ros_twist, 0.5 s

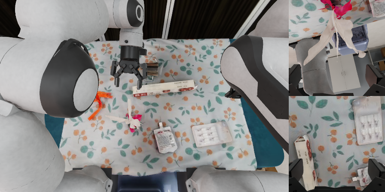R 332 -258 297, -1 1 -100, -100 1 1, 85. L 363 88 202, -85 8 -53, -21 -96 19, 85. Camera 65 25 839, 37 0 -93, 0 -100 0

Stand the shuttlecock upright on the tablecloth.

right_twist: {linear: {x: 0.000, y: 0.000, z: 0.000}, angular: {x: 0.00, y: 0.00, z: 0.00}}
right_gripper: {position: 0.085}
left_twist: {linear: {x: 0.000, y: -0.001, z: 0.001}, angular: {x: 0.00, y: 0.00, z: 0.00}}
left_gripper: {position: 0.085}
